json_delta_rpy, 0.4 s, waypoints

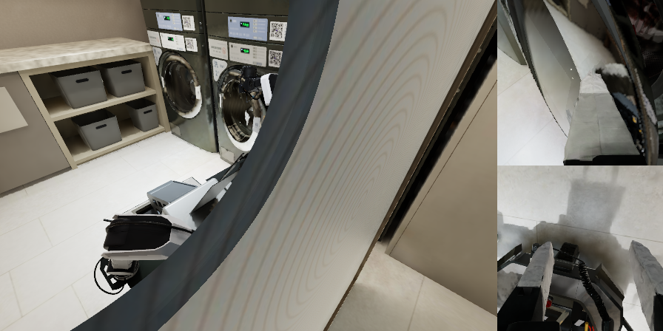R 270 -106 458, 23 22 -95, 14 -97 -19, 60. L -384 613 756, -63 69 -36, 71 70 9, 0. Camera 537 -355 1182, -56 59 -59, 72 69 0

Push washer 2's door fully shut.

{"right": {"position": {"x": -0.1, "y": 0.0, "z": 0.0}}, "left": {"position": {"x": 24.2, "y": 71.0, "z": -10.6}, "rotation": {"roll": 9.8, "pitch": 1.3, "yaw": -9.8}}}
